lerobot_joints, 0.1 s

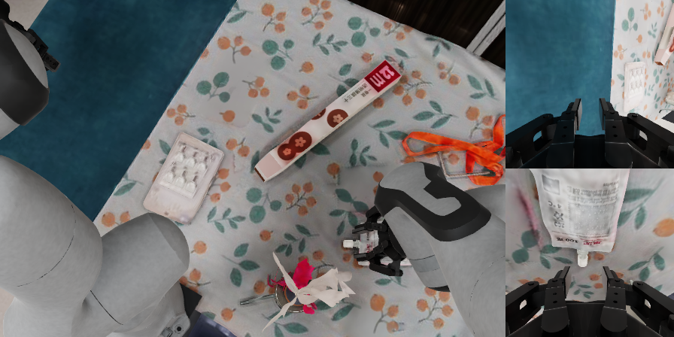R joints 27 3 -3 -158 55 144 -11, 286 -48 55, -25 42 -87, -86 -51 0, 38. L joints 66 16 -5 -118 -17 103 22, 275 610 155, 3 -58 -82, 4 -81 58, 22. Camera 55 52 1091, 24 13 -96, 49 -87 0
{"right_j1.pos": 27.2, "right_j2.pos": 2.7, "right_j3.pos": -2.5, "right_j4.pos": -157.9, "right_j5.pos": 55.1, "right_j6.pos": 143.6, "right_j7.pos": -10.7, "right_grip.pos": 44, "left_j1.pos": 66.0, "left_j2.pos": 15.7, "left_j3.pos": -4.6, "left_j4.pos": -118.4, "left_j5.pos": -16.8, "left_j6.pos": 102.6, "left_j7.pos": 21.6, "left_grip.pos": 26}

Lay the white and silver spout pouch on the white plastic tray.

{"right_j1.pos": 28.2, "right_j2.pos": 7.6, "right_j3.pos": -0.9, "right_j4.pos": -156.1, "right_j5.pos": 59.9, "right_j6.pos": 146.5, "right_j7.pos": -13.9, "right_grip.pos": 44, "left_j1.pos": 66.0, "left_j2.pos": 15.7, "left_j3.pos": -4.6, "left_j4.pos": -118.4, "left_j5.pos": -16.8, "left_j6.pos": 102.6, "left_j7.pos": 21.6, "left_grip.pos": 26}
